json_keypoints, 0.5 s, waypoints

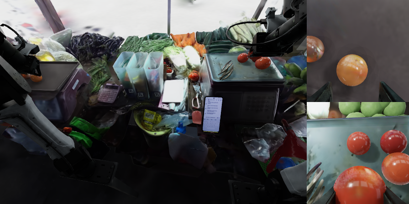R 430 -286 356, 60 2 -80, 4 -100 0, 39. L 303 637 321, 29 33 -90, 16 -94 -29, 50. Camera -77 3 651, 62 16 -77, 16 -98 -7
{"right": {"points": [358.6, -288.8, 451.9, 429.2, -256.8, 355.7, 431.3, -315.4, 355.7]}, "left": {"points": [267.6, 597.4, 428.6, 308.5, 604.1, 310.6, 297.1, 670.1, 331.2]}}

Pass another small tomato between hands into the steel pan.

{"right": {"points": [371.7, -288.2, 421.7, 442.5, -257.3, 325.6, 444.7, -313.6, 325.7]}, "left": {"points": [273.3, 608.6, 405.6, 314.0, 615.5, 287.5, 301.9, 681.7, 308.2]}}
